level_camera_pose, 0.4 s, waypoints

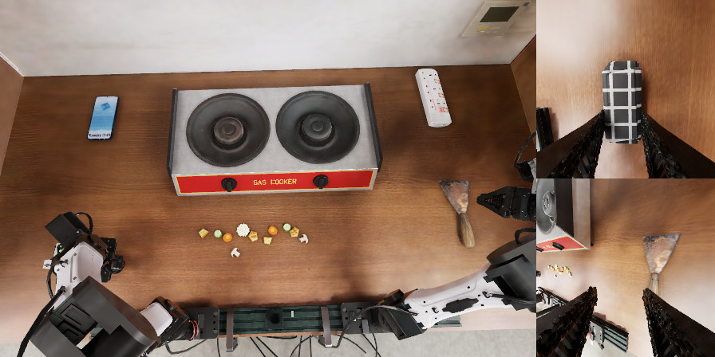R 511 741 230, -46 81 37, 87 48 3, 54. L -433 867 104, -34 94 0, 2 1 100, 46. Camera 899, -1 93 36, 100 1 0
R628685307454581537587548503054 L392717276466594500502501600046

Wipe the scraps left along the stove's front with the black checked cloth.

R630684308456581538588547504054 L391717275465594499500501600000
